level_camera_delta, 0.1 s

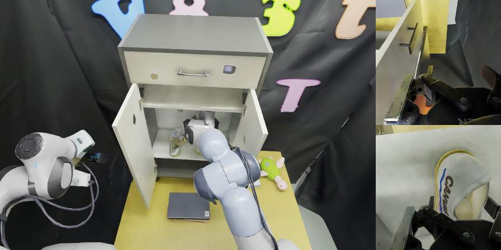R 92 1010 814, -3 99 12, -99 -5 14, 87. L -388 701 480, 3 88 48, -100 0 5, 87. Camera 1354, 0 72 70, 100 0 0

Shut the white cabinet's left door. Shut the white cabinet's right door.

R499490482505499499501
